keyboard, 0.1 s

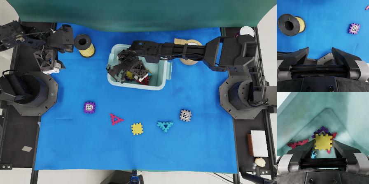R -18 792 263, -12 98 -14, -71 1 71, 44. L -273 634 265, 20 98 3, 14 0 -99, 60. Camera 819, 2 98 21, 100 -2 0

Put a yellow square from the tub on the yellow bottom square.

R> d1 r12 s1 x7
